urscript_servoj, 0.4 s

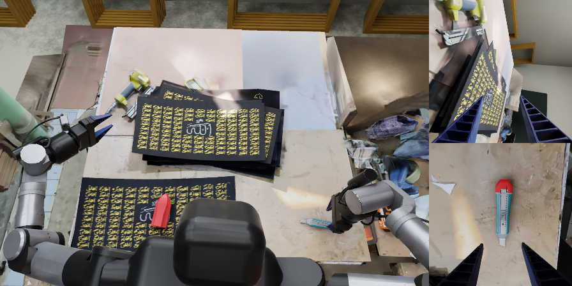R joints -64 -114 79 -120 -102 56 25, 238 -407 102, 0 0 -100, -100 7 0, 56. L joints -14 65 5 -70 130 53 77, 514 400 198, 79 -53 -32, 26 -19 95, 55. Camera 3 -20 1156, 42 3 -90, 7 -100 0
servoj([-1.1098, -1.9824, 1.3726, -2.0959, -1.7823, 0.9845, 0.4288]) # right
rq_move(116) # right
servoj([-0.2479, 1.1359, 0.0789, -1.2154, 2.2716, 0.9249, 1.3366]) # left
rq_move(118) # left

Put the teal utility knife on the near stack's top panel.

servoj([-1.0922, -1.9881, 1.3966, -2.0409, -1.8088, 0.9584, 0.4006]) # right
rq_move(115) # left
